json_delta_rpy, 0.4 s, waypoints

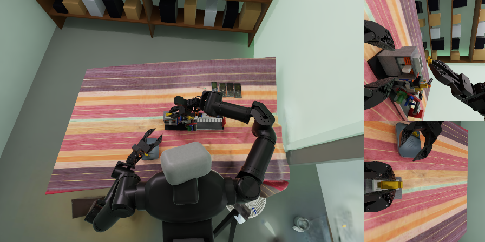R 456 73 199, 6 71 -70, 100 -9 -1, 16. L 357 161 131, 74 -65 -15, -66 -75 0, 57. Camera 66 0 1286, 30 0 -96, -5 -100 -2

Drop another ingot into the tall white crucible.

{"right": {"position": {"x": -0.3, "y": -0.1, "z": -9.2}, "rotation": {"roll": -0.3, "pitch": -0.2, "yaw": 0.5}, "grip": 0.00}, "left": {"position": {"x": 0.1, "y": 0.1, "z": -0.1}, "rotation": {"roll": -0.1, "pitch": 0.0, "yaw": 0.0}, "grip": 0.63}}
